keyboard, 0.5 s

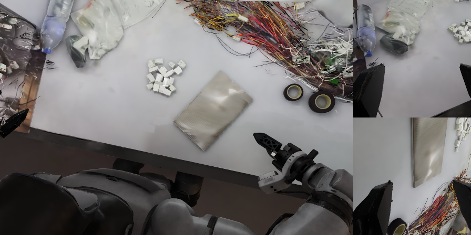R 118 612 -34, -55 70 44, -51 -71 49, 63. L -458 467 59, 41 58 70, 86 0 -50, 80. Camera 713, -16 99 5, 99 16 0

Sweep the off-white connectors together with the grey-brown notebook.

R> d1
